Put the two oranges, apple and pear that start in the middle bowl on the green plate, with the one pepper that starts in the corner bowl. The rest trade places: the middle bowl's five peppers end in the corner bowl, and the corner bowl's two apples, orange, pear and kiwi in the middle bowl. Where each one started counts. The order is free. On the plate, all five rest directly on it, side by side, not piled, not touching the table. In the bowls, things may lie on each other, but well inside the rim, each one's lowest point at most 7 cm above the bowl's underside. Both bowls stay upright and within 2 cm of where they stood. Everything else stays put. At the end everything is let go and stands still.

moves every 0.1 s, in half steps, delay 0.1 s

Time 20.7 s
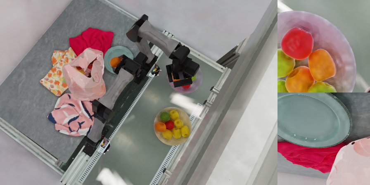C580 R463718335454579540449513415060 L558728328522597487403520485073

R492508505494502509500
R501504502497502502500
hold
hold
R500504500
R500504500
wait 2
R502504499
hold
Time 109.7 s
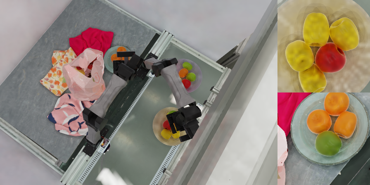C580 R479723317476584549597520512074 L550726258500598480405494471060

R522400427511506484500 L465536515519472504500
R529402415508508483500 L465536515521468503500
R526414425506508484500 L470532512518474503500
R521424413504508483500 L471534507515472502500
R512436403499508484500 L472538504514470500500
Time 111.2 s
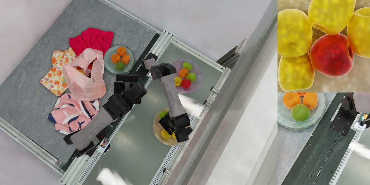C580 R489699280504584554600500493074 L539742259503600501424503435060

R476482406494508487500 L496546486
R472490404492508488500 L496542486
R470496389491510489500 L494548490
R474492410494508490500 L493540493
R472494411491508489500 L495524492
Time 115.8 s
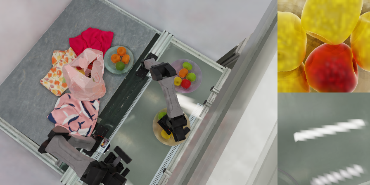C580 R468713180521596480573471438074 L539750258504600499424502435060

R487502506
R490500506
R492500505
R493502504
R494502506
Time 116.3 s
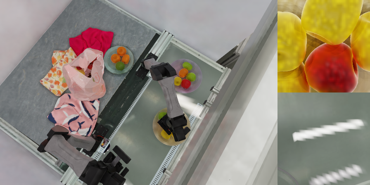C580 R467713180521595479573470439074 L539750258504600499424502435060

R494502506
R494502506
R494502506
R494502506
R494502506
R496502505
R498502504
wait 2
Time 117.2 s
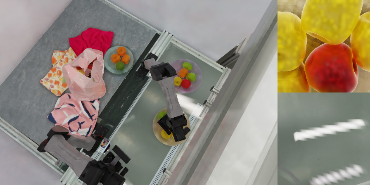C580 R467713181521596480574471439074 L539750258504600499424502435060

L498498501500500500515
L500498500500500500515
L499482503504502502511
L499470506507504503500
L499424506500504500500
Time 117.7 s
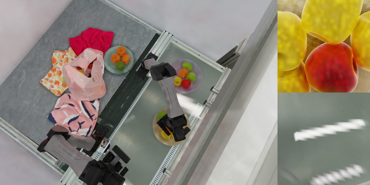C580 R466714181520596480574471439074 L539748258504600499424502435075

L498394508494502499500
L495388515493510493500
L491386520491518486500
L493436519504530483500
L494486513518540479500
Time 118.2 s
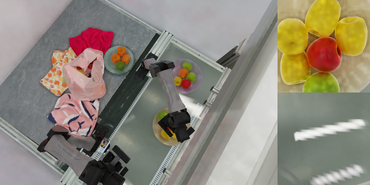C580 R466714181520596480574471439074 L539730256507599490422499437075

L502518511524546475500
L508528509528548473500
L515530490521548470500
L520528475515548467500
L520524471515548467500
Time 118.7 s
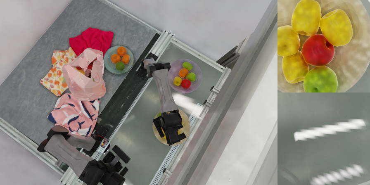C580 R466714181520596480574471439074 L536728256517598492409513460075

L518522469515548467500
L517522468516548466500
L517522468518548465500
L515520467518548465500
L514516465516548466500
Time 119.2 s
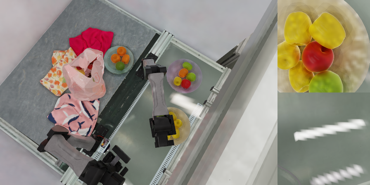C580 R466714181520596480574471439074 L535729254531595492405530488075

L512514464516548466500
L511512462519546467500
L511514462517542468500
L510516463517538470500
L512512478515524479500
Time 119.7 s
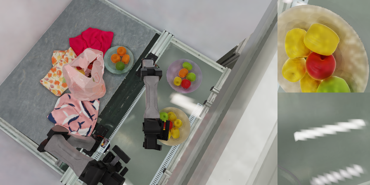C580 R466714181520596480574471439074 L534728250543590489412544516075

L514512489512514485500
L515512498511506491500
L514514500510504494500
L512514500510502494500
L512514500510502494500
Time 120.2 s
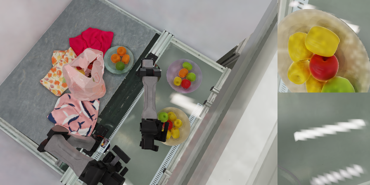C580 R466714181520596480574471439074 L534727249546588488415547523075

L512514500510502494500
L512514500510502494500
L512514500510502494500
L509514499508502495500
L507512500507502496500
L504506502
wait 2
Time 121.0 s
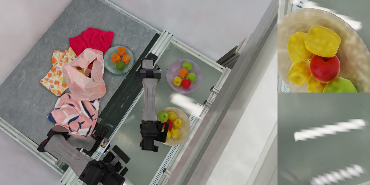C580 R466714181520596480574471439074 L535729249547588490416548525075

hold
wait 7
L507530493501494502500
L515558483498490504500
L516570476495488503500
L526584469493488504500
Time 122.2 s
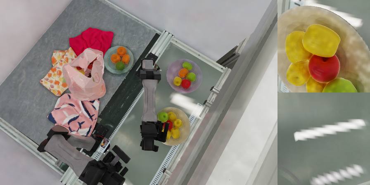C580 R466714181520596480574471439074 L536732250548587493416548526075

L533584462488490503500
L529570463485494502500
L530570465485496502500
L527564464485498502500
L522552467486500504500
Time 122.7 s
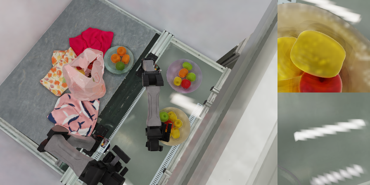C580 R466714181520596480574471439074 L543747249548588497415548522075

L521550470488500503500
L518544469488500503500
L512540471488500503500
L512538474490500504500
L511534476490500504500
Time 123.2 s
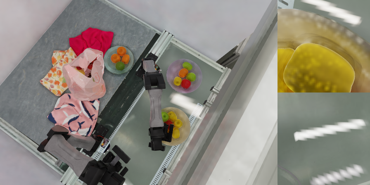C580 R466714181520596480574471439074 L546753247548587496415548521075

L510530479490500504500
L506512480489500502500
L502496480488500500500
L500494481488500500500
L500494481489498502500
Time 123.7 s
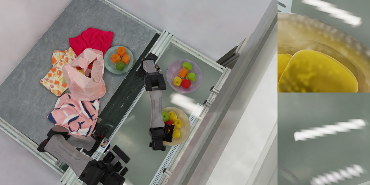C580 R466714181520596480574471439074 L547756247549587495415548521075

L500494481489498502500
L500494481489498502500
L500494481489498502500
L500494481489500502500
L500494481489500502500
L501494483489500502500
L500494486491498501500
L499492487491500501500
L500492488494500502500
L500494488494498502500
L500492488494498502500
L500494488494500502500
L500492488494500502500
L500492488494498502500
L500492488494498502500
L500492488494500502500
L500492488494500502500
L500492488494498502494
L500492488494498502494
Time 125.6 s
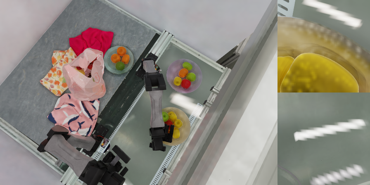C580 R466714181520596480574471439074 L547756246549587494415549520072

L498490489494500502488
L498488489494500502488
L489456490490498499488
L480424491487498499488
L472392494487498499494
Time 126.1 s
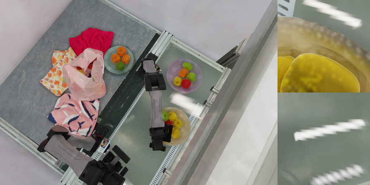C580 R466714181520596480574471439074 L548755246549587494415549520059

L466368498487498499488
L460348516488498503494
L461338536491498508494
L486364568500498512494
L505396589507498515504
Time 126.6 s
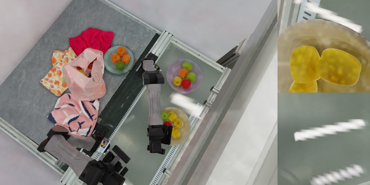C580 R466714181520596480574471439074 L543736244548587488415550518059

L516426604514498515500
L519452590516500514500
L517462591515502516500
L510464591512504519500
L507458600510504520500
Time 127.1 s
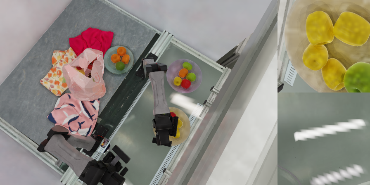C580 R466714181520596480574471439074 L548725258543590494412544518059

L504456581505504516500
L500460583504504517500
L498470587503504519500
L498476601504504521500
L497476580504504517500
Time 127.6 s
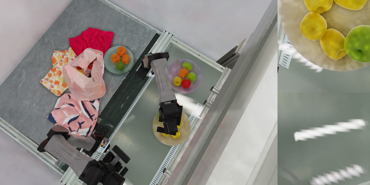C580 R466714181520596480574471439074 L551720273536593497409536519059

L491478579501504516500
L486484582500506519500
L487490598502506522500
L489486576499504517500
L486490575499504517500
